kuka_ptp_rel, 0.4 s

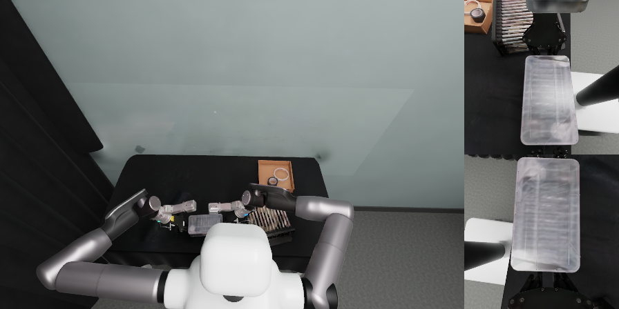R joints 88 29 -103 -104 57 41 30, 328 55 139, -6 49 -87, 99 12 0, 16. L joints -103 86 118 -121 -40 26 -51, 305 228 144, 8 -54 -84, -99 -16 0, 15. Camera -125 4 1234, 63 2 -78, 4 -100 1

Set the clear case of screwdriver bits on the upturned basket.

R: PTP_REL {A1 2.60, A2 5.63, A3 -2.29, A4 -0.07, A5 -3.46, A6 -4.05, A7 6.04}
R: GRIP(14.8)
L: PTP_REL {A1 0.73, A2 -8.21, A3 -1.11, A4 -0.67, A5 -6.97, A6 5.08, A7 8.14}
L: GRIP(15.0)
